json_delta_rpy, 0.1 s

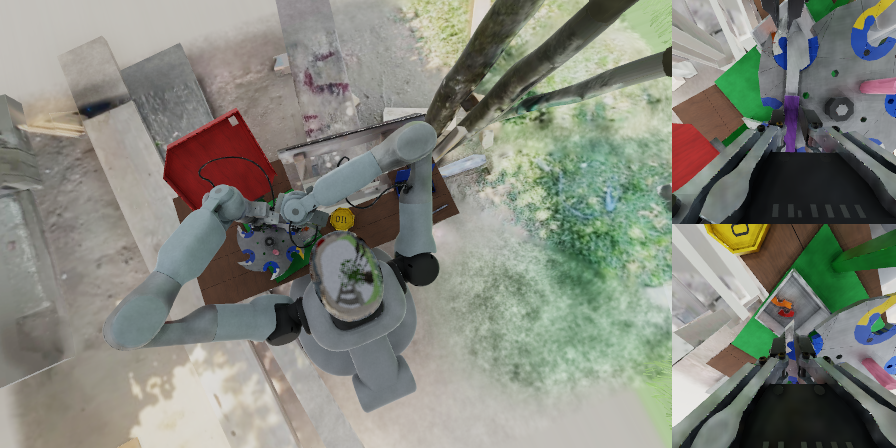R 287 74 540, 6 8 -99, -80 60 0, 11. L 323 170 551, -9 -19 -98, -89 45 -1, 18. Camera 51 23 1626, 17 -7 -98, -37 -93 0

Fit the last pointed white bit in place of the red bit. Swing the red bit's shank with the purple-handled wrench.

{"right": {"grip": 0.25}, "left": {"grip": 0.00}}
